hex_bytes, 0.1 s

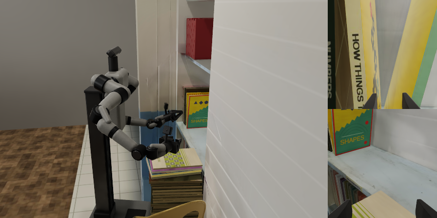R 66 678 1386, 52 0 85, 85 0 -52, 50. L 128 751 1988, 93 -32 16, 15 -6 -99, 19. Camera 883, 0 34 94, 100 0 0

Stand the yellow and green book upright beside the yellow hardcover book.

8008008008008008006DC80C7FF7F9800800800CA2
